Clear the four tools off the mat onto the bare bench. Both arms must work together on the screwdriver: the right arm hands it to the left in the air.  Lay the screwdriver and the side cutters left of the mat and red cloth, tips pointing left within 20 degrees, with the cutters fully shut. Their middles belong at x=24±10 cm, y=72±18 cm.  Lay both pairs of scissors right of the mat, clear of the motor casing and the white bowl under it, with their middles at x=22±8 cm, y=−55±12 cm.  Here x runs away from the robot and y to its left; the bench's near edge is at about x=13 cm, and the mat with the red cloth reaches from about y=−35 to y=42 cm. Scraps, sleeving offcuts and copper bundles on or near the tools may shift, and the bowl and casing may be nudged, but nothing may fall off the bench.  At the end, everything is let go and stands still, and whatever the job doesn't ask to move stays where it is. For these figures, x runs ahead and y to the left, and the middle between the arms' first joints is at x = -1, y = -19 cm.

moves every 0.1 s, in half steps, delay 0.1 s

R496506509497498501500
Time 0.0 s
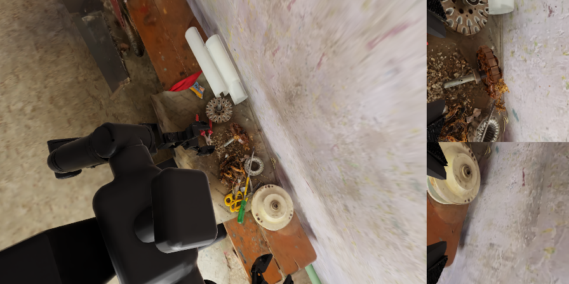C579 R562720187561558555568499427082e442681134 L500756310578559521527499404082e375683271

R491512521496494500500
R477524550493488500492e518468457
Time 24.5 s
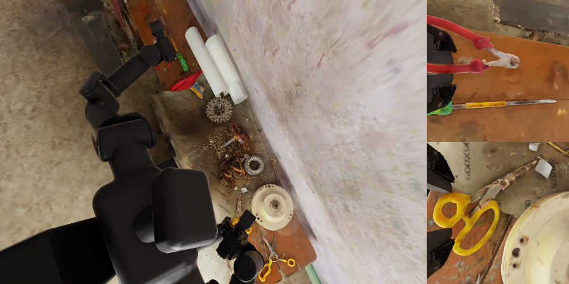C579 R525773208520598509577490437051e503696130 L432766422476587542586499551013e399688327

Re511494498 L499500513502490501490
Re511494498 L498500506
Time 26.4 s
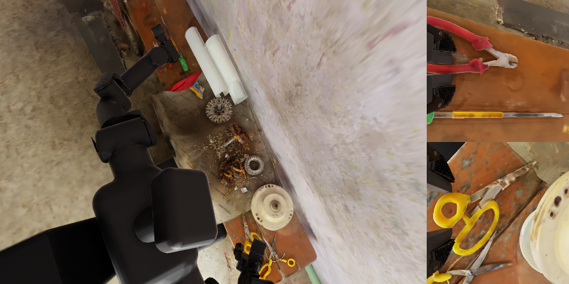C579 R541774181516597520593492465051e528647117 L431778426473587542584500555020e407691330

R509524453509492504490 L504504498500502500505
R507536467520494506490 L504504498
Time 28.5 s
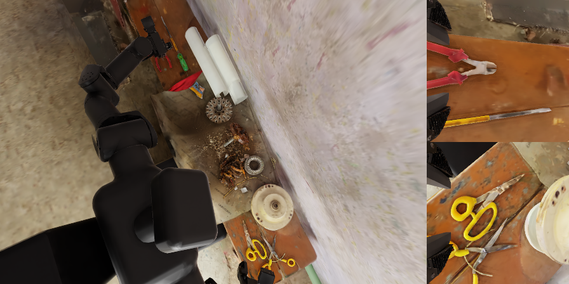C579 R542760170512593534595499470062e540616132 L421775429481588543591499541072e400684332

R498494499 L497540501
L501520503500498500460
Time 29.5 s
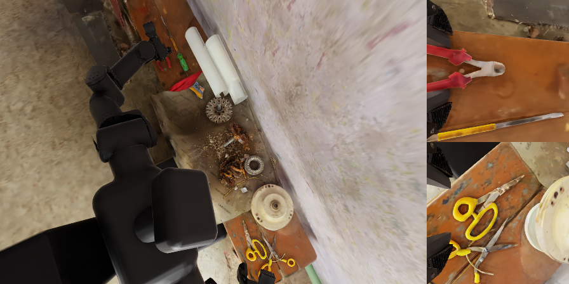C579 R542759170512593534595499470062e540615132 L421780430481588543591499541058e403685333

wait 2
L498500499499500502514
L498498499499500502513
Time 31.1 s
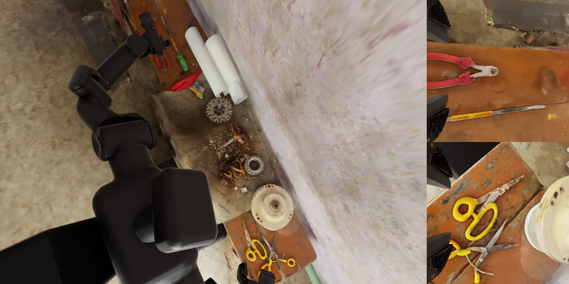C579 R542759170512593534595499470062e540615132 L422760424480589542591501541070e393681328

L503496502
L504496500
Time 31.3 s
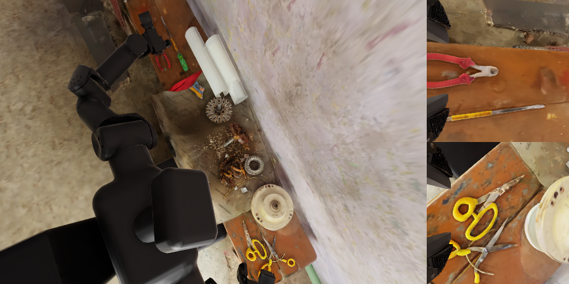C579 R542759170512593534595499470062e540615132 L422760424480589542591501541070e392681328

L504496500
L505496503
L503498502
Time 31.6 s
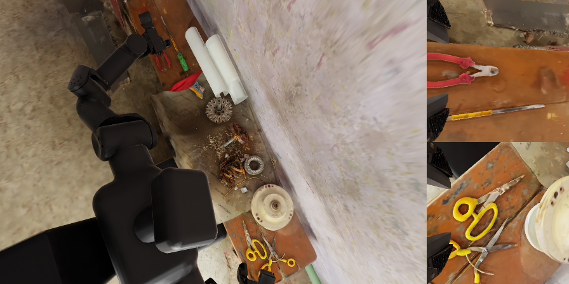C579 R542759170512593534595499470062e540615132 L423760424480589542591500541070e392681328

hold
hold
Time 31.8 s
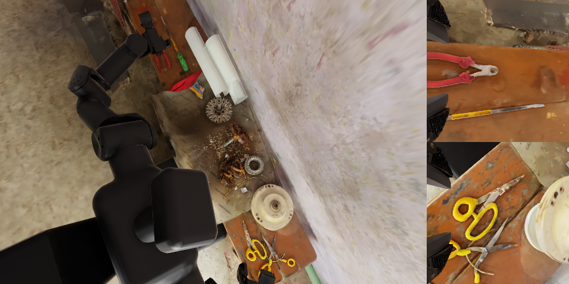C579 R542759170512593534595499470062e540615132 L423760424481588542591500541070e393681328

hold
hold
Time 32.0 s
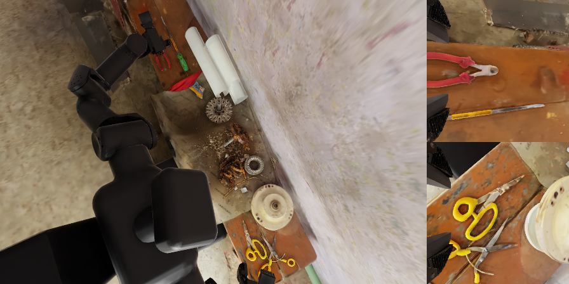C579 R542759170512593534595499470062e540615132 L423760424481588542591500541070e393681328

hold
hold
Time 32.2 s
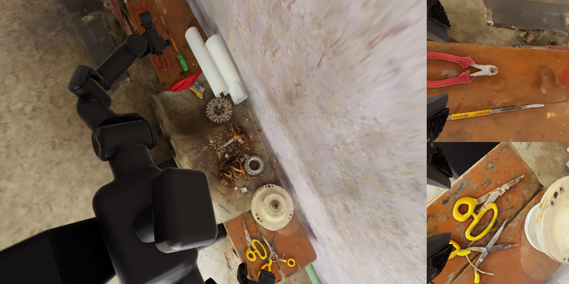C579 R542759170512593534595499470062e540615132 L423760424481588542591500541070e393681328

hold
hold
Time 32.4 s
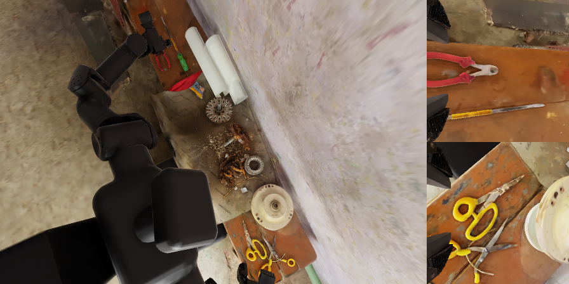C579 R542759170512593534595499470062e540615132 L423760424481589542591500541070e393681328

hold
hold
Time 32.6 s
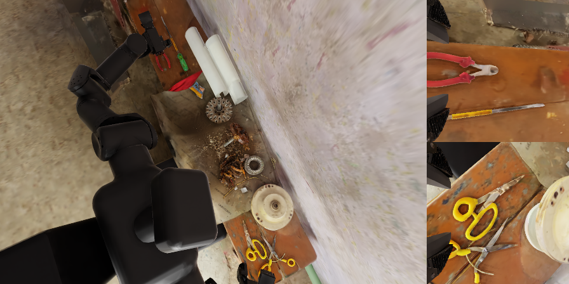C579 R542759170512593534595499470062e540615132 L423760424481589542591500541070e393681328

hold
hold
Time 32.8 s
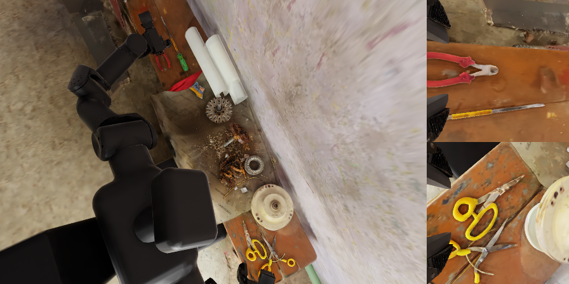C579 R542759170512593534595499470062e540615132 L423760424481589542591500541070e393681328

done
